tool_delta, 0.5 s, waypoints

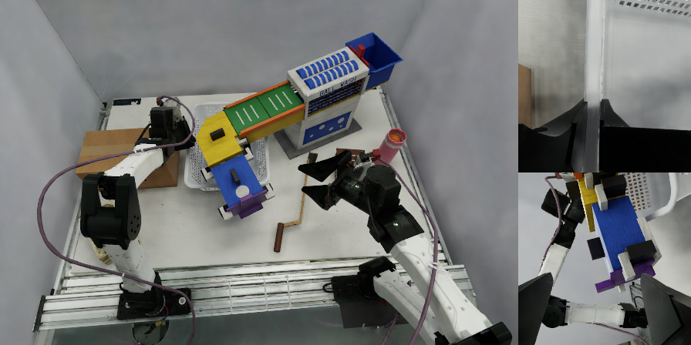R 115 680 385, -67 26 69, 19 96 -19, 83. L -241 830 625, 15 62 77, 96 -28 4, 11. Camera 932, -1 86 51, 100 1 0

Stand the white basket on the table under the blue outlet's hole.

R500500500500500500501 L415516399496499506489
